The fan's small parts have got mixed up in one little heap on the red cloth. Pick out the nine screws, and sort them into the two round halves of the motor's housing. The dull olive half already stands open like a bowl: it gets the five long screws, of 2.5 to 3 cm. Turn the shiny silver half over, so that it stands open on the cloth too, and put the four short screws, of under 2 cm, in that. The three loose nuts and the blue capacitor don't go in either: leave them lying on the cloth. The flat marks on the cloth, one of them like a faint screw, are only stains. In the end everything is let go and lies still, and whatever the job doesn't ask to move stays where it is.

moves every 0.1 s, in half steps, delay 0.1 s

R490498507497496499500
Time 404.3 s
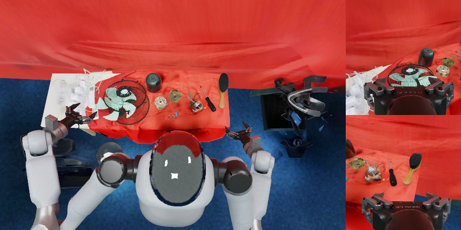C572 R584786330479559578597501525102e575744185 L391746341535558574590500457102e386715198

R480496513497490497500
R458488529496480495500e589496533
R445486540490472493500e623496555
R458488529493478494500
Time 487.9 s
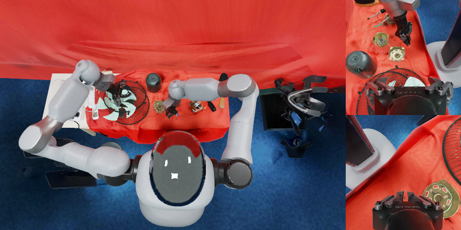C572 R488820347480596479428500569012e573695341 L439769359547588495486502401099e361706284

R501504497500500500488
R501504497500498500495
R503504497
R501490497e510502498
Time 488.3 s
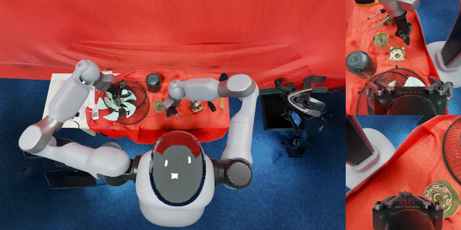C572 R488821347480596480428499569002e573695341 L439769359547588495486502401099e361706284

R501478497e512496497
R486450513
R476430530
R480450529
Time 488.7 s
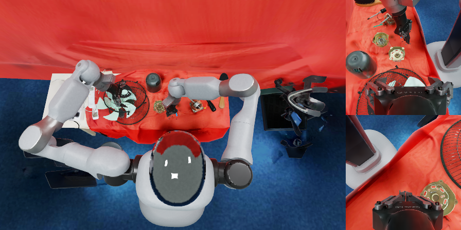C572 R488816347480596479427500569002e574694340 L439769359547588495486502401099e361706284

R491484510
R499502494
R499502494
R499502494
R499502494
R499502494
R500500496
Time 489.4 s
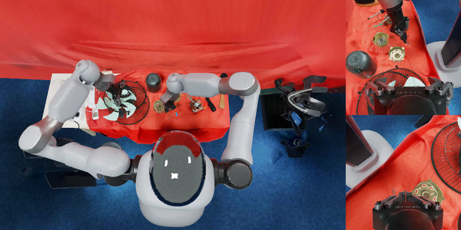C572 R486810351480596480428499569002e573691340 L439769359547588495486502401099e361706284

hold
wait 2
R490498511500502500499
R482496523500504500499
R468498545500508500499
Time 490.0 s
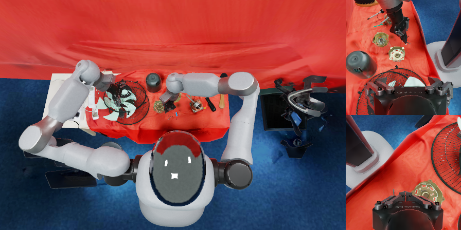C572 R485810352480596479428500569002e572691341 L439769359547588495486502401099e361706284

R458500558500510500499
R470502542501508502499
R482518528e487530501
R485536524500504500499e484542503
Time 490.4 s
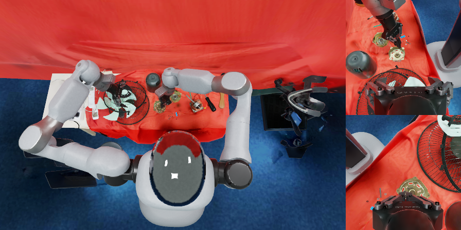C572 R479810360479596480431500573002e566694342 L439769359547588495486502401099e361706284

R489538514
R494528507
R500516504503500501514
R500508504503500501513
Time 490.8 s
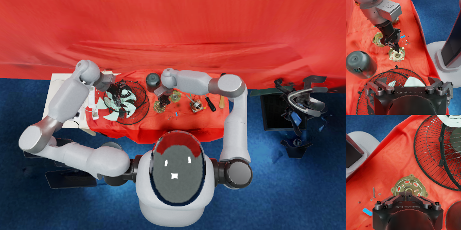C572 R477816362479596480432500574002e564700342 L439769359547588495486502401099e361706284

R499502503500500500510
R502500504
R502474504
R501448502
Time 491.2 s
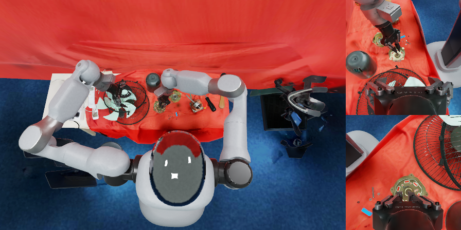C572 R477816362479596480432500573014e564700342 L439769359547588495486502401099e361706284

R513436490
R527444473
R521468478
R506488493
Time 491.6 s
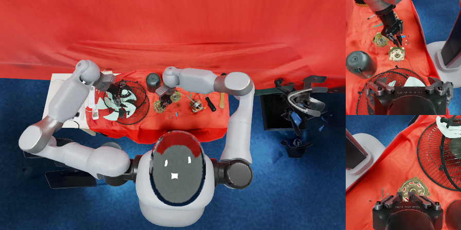C572 R481806358479596480432500573014e569693341 L439769359547588495486502401099e361706284

hold
R500498504
R500498504
hold
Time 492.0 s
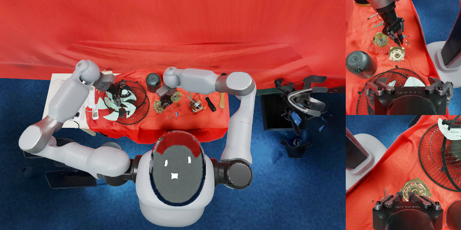C572 R481806358479596480432500573014e570692341 L439769359547588495486502401099e361706284

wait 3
R512508492500496500500
R524518485500492500500
R539528478500488500500
R539528474500486500500
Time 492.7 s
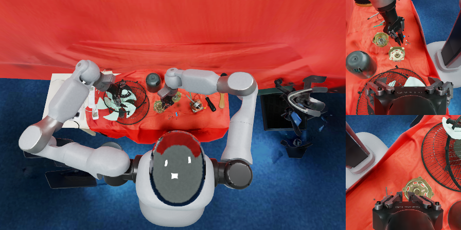C572 R484807356479596480430499571014e572692341 L439769359547588495486502401099e361706284

R535526476499488498500
R528522479499490498500
R523518483500492500500
R515512489
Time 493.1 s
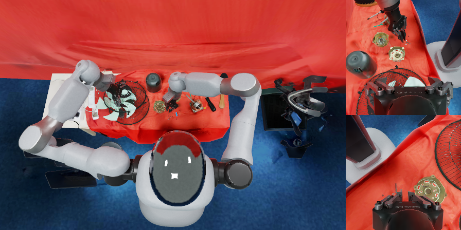C572 R490811353481596479424499566014e576693340 L439769359547588495486502401099e361706284

R513510490500496500500
R512510492500494500500
R514510492
R512510492499496498500
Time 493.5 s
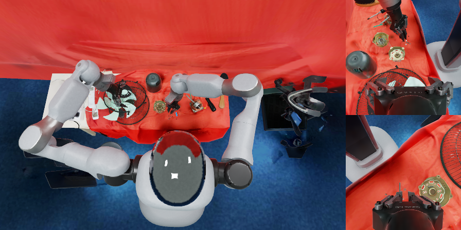C572 R492813351481596478423499563014e577693340 L439769359547588495486502401099e361706284

R511510491
R511510491499496498500
R511510491
R506506495
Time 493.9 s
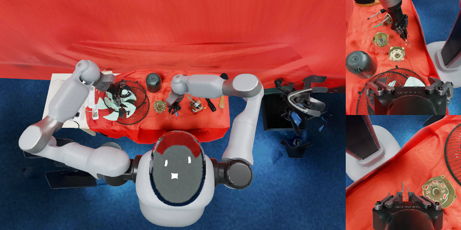C572 R494814350482596478421499562014e578693339 L439769359547588495486502401099e361706284

R503504497
R504504498
R504504498
R502504499
R501504497
R501502497
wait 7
R492512486
R482520473
R485524476
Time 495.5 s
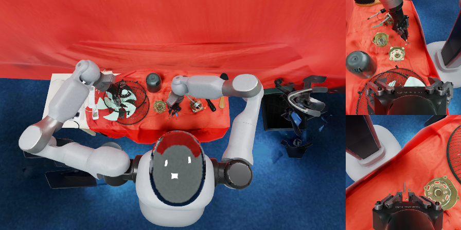C572 R493816348482596478421500562014e577694339 L439769359547588495486502401099e361706284

R493522490
R498518501
R499512503
R499508503
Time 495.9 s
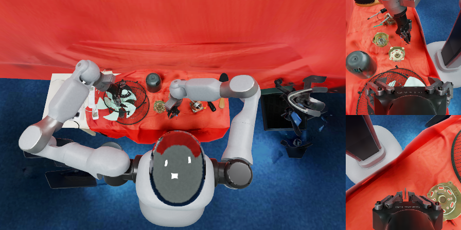C572 R492820346482596477421500561014e576697340 L439769359547588495486502401099e361706284

R499506503
R499504503501500502487
R499504503501500502486
R501504502500500500493
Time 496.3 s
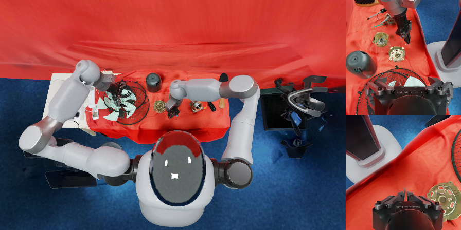C572 R491821346482596478421499561006e576697340 L439769359547588495486502401099e361706284

hold
R507458521
R512414541
R504430540
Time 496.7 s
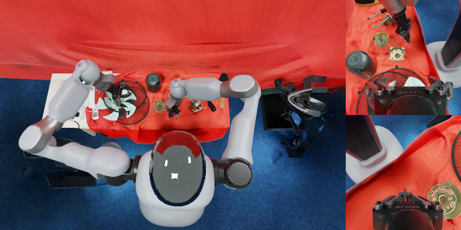C572 R493816347483596476420501561004e576696340 L439769359547588495486502401099e361706284

R499474518
hold
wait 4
R501500508500506500497
R502500514500512500497
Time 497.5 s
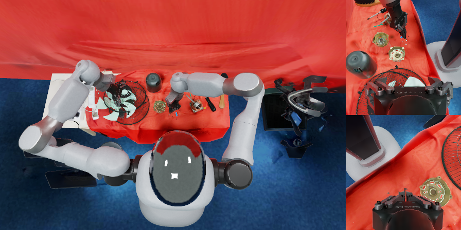C572 R493810351482596478421500561004e578691339 L439769359547588495486502401099e361706284

R505498531500524500497
R505498541501534502497
R509498549501538502497
R509498549500538500497
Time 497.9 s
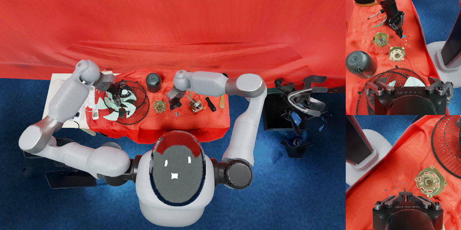C572 R494810356479596480431500573004e580692339 L439769359547588495486502401099e361706284

R508496551502540499497
R508496551503540501497
R509496549501540502497
R509498551500540500497
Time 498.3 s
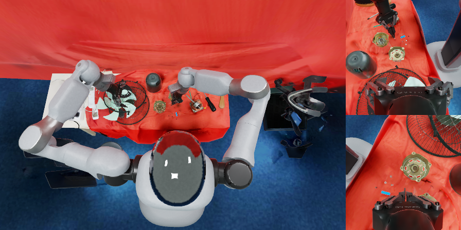C572 R496809366474596488458500591004e585694337 L439769359547588495486502401099e361706284

R508496551500540500497e504490498
R508496551501540502497e500484500
R515498554504540498497
R514498551502540499497
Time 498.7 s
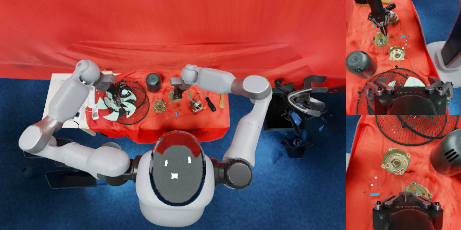C572 R498809376471596496487500599004e586693336 L439769359547588495486502401099e361706284

R510500546500538500497e496494502
R508502547500536500497e489486505
R511522539503526497497
R508538527504516498497
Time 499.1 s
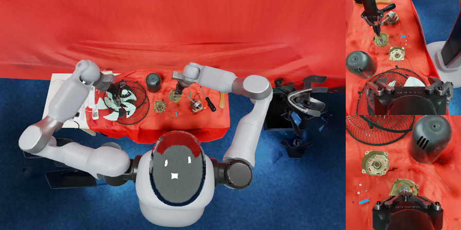C572 R500809384470596503511501599004e587693336 L439769359547588495486502401099e361706284

R501544506500508500497e475504509
R497536503e468490512
R503520507501498497514
R502508505501500497511
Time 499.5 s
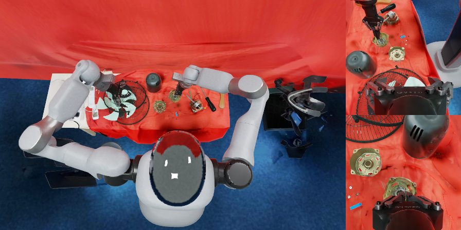C572 R501817387471596505519500598005e583694338 L439769359547588495486502401099e361706284

R499500503502500499508e485482505
Re486482504
R502472504
R497446503
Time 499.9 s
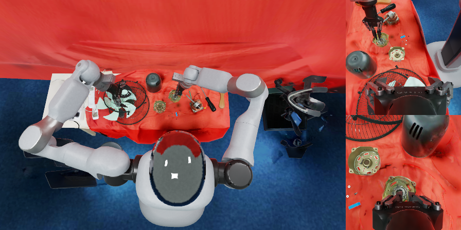C572 R501817387472596506519500598014e581692338 L439769359547588495486502401099e361706284

R495438485
R494444461e506432489
R493470466e498448495
R500488491
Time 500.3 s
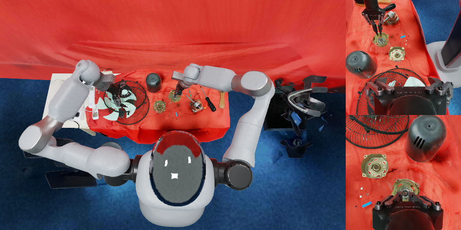C572 R500807383471595506520501598014e583683337 L439769359547588495486502401099e361706284

hold
hold
hold
R498502496500504500500
R498504490500510500500
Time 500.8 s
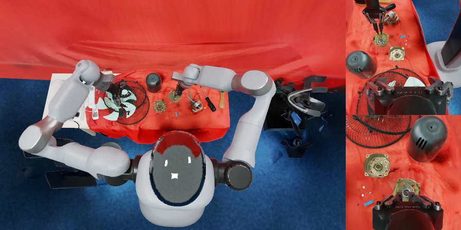C572 R500805382472596506520500598014e583681336 L439769359547588495486502401099e361706284

R498508475500522500500
R499510463500530500500e505486496
R496512451498534501500e497478497
R501512458501534497500
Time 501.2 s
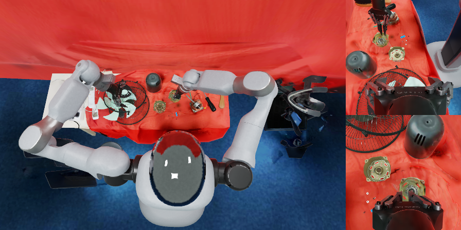C572 R499807378472596510535500594014e585681336 L439769359547588495486502401099e361706284

R499514452500534500500
R497514449498536501500e496494500
R493512450498536501500e484488503
R498512455499534498500
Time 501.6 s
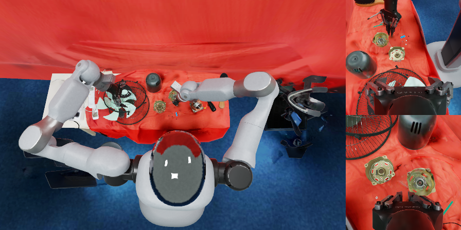C572 R500810369477596518562500578014e585681336 L439769359547588495486502401099e361706284

R497514453500534500500
R493514450500534500500
R494512452498534501500
R492510458499530503500
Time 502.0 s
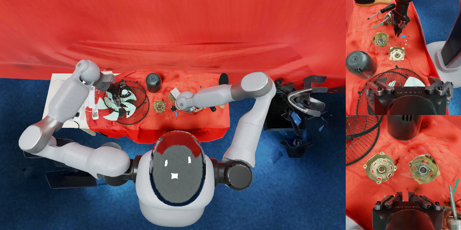C572 R500812361484596524581499559014e584683337 L439769359547588495486502401099e361706284

R492508468498520501500
R494508472498516501500
R495504483500516500500e503530501
R496506480500514500500e503530501
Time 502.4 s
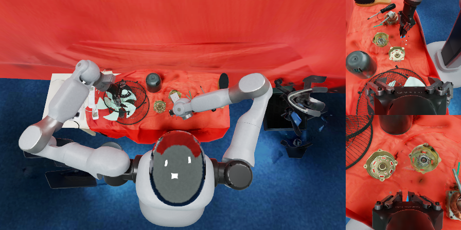C572 R500814355488596526589499545014e583687337 L439769359547588495486502401099e361706284

R495504485501512502500
R498504486500510500500
R498502490498506501500
R496502491498506501500
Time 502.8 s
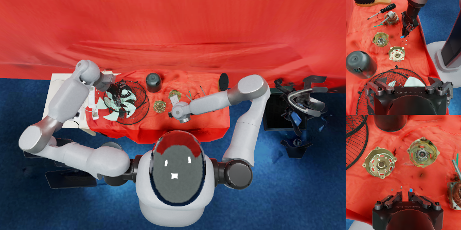C572 R499815352490596527593499537014e583691338 L439769359547588495486502401099e361706284

R498502490500508500500
R495502489500508500500
R494502492
hold
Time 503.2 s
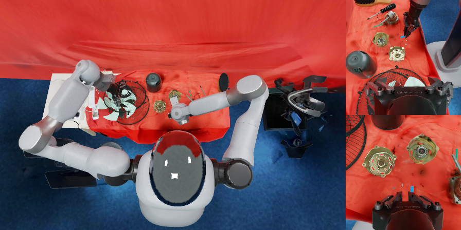C572 R499815351491596527594499533014e582693338 L439769359547588495486502401099e361706284

hold
hold
R489508516
R481516530500502500500
R485520524
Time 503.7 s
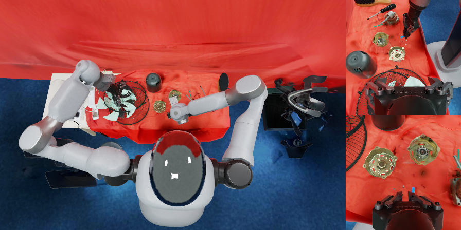C572 R498816351491596527595499533014e581693338 L439769359547588495486502401099e361706284

R494520511
R499518503
R502516499
R500512500
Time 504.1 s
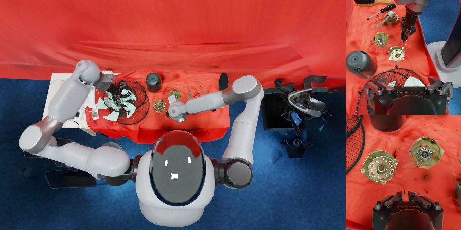C572 R496819354492596527595499531014e579696339 L439769359547588495486502401099e361706284

R500508500
R501504502501500502486
R501504502501500502486
R504504500500500500493
